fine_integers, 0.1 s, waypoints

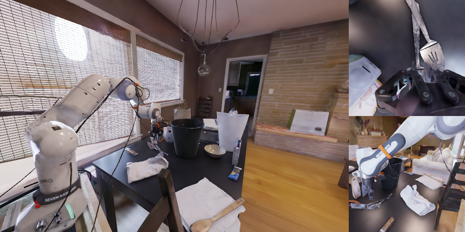R 654 260 70, 0 0 -100, -94 34 0, 27. Camera 25 -601 544, 69 69 -23, 71 -71 1
65432,26024,7025,-18013,25700,-31,2667

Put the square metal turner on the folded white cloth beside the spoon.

65602,27033,4488,-19111,25008,46,2106
